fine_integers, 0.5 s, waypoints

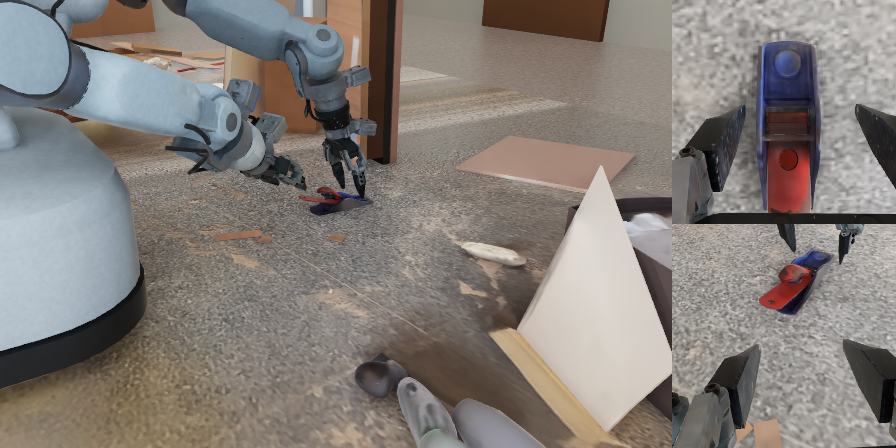R 358 -29 105, 69 40 -61, 50 -86 1, 56. L 542 37 35, 26 -3 -97, -3 -100 2, 71. Camera -177 -990 507, 51 76 -40, 83 -55 0
35842,-2934,10457,-25373,-6888,-12597,5551,54241,3687,3533,30903,-355,4016,7070

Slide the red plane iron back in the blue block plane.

35878,-2968,10459,-25380,-6902,-12600,5532,55033,4389,1479,31125,-453,3981,1772
